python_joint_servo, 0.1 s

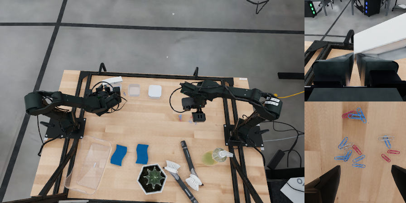R joints -25 91 63 -61 0 -29, 115 -215 107, 0 0 -100, 100 7 0, 60. L joints 24 82 25 -3 -68 126, 241 306 107, 92 20 -33, 19 -98 -6, 4. Camera -253 18 1052, 39 0 -92, 5 -100 2
right.servo_j([-0.430, 1.590, 1.096, -1.072, 0.009, -0.507])
right.gripper.move(0.060)
left.servo_j([0.421, 1.429, 0.442, -0.053, -1.183, 2.191])
left.gripper.move(0.004)

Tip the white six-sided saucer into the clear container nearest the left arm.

right.gripper.move(0.057)
left.servo_j([0.421, 1.429, 0.441, -0.054, -1.184, 2.190])
left.gripper.move(0.000)
